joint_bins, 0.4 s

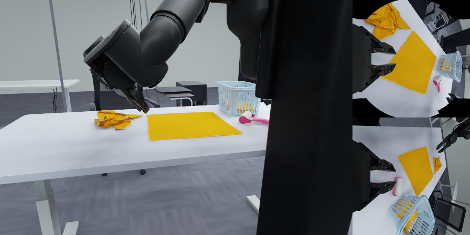R joints 56 -27 -20 -150 0 30 51, 239 -187 122, 42 61 -67, 83 -56 1, 37. L joints 39 32 37 -124 -3 18 -76, 274 362 107, 37 -55 -75, -86 -51 -5, 37. Camera -629 433 324, 94 -22 -27, -23 -97 0

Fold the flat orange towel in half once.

123 119 145 124 137 135 125 84 131 131 125 131 126 118 126 85
